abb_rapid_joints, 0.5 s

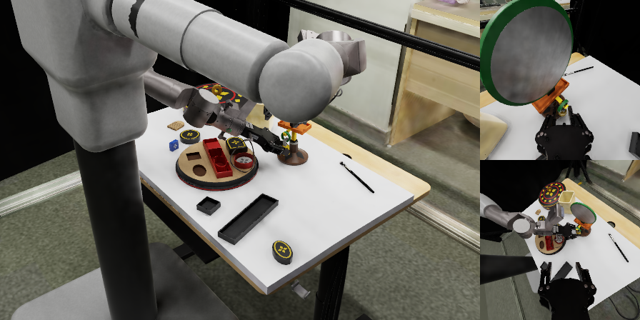R joints 68 83 -87 -115 65 38 35, 334 -199 231, 11 62 -78, 79 -53 -31, 61. L joints -26 14 76 -78 -46 11 33, 451 -86 51, 72 -45 -53, -53 -85 0, 29. Camera -359 -932 783, 51 66 -55, 79 -61 0
T_ROB_R: MoveAbsJ [67.9,83.2,-87.0,-115.1,65.4,38.1,35.0], vmax, fine, tool0;
T_ROB_R: g_MoveTo 60.6;
T_ROB_L: MoveAbsJ [-26.1,14.2,76.4,-78.3,-46.5,11.3,32.6], vmax, fine, tool0;
T_ROB_L: g_MoveTo 28.6;

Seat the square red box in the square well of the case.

T_ROB_R: g_MoveTo 61.2;
T_ROB_L: MoveAbsJ [-24.6,18.1,76.5,-85.5,-46.5,12.9,35.1], vmax, fine, tool0;
T_ROB_L: g_MoveTo 28.4;
